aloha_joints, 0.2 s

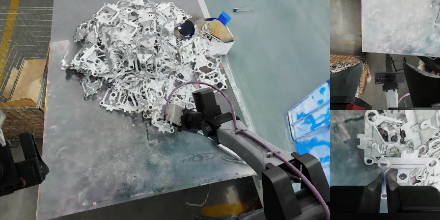R joints 6 99 57 -13 -27 -57, 395 -136 52, 46 51 -73, 87 -40 27, 7. L joints 12 85 110 -88 5 10, 270 279 304, 47 1 -88, 2 -100 0, 87. Camera 124 -4 763, 43 -11 -90, -25 -97 0
[0.212, 1.480, 1.921, -1.531, 0.092, 0.169, 1.00, 0.101, 1.723, 0.993, -0.231, -0.475, -0.987, 0.08]

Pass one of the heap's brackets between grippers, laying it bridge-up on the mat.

[0.212, 1.480, 1.921, -1.531, 0.092, 0.169, 1.00, 0.080, 1.600, 1.021, -0.342, -0.475, -1.006, 0.00]
